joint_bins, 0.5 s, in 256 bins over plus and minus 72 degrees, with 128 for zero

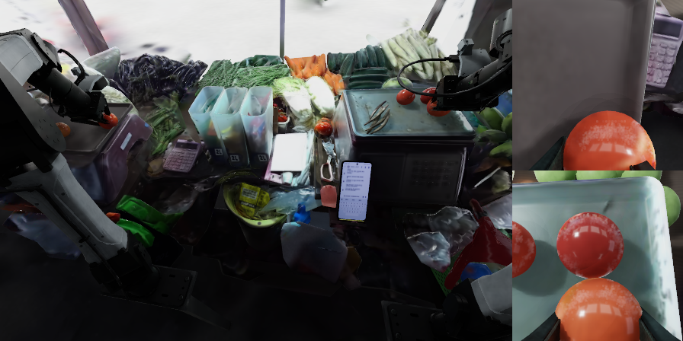R joints -7 99 88 -42 -5 -7, 456 -350 300, 60 2 -80, 2 -100 0, 39. L joints 37 108 102 -66 10 27, 358 545 282, 35 6 -93, 15 -99 -1, 33. Camera -77 3 651, 62 16 -77, 16 -98 -7

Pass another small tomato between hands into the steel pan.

128 128 128 128 129 129 152 128 128 128 128 128 128 72
